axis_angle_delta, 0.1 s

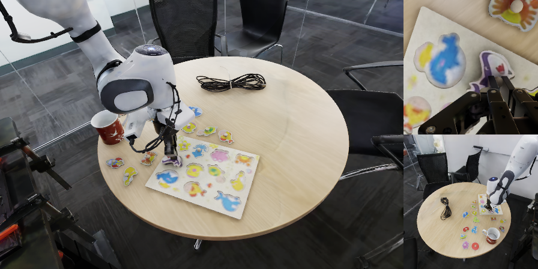R 522 -63 29, -8 -1 -100, 60 79 -6, 12. Camera 341 -493 589, 39 56 -73, 75 -65 -9

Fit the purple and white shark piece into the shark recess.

position: 0.5 -0.2 -1.1; rotation: 0.03 -0.97 -0.24 1.4; gripper: 0.0
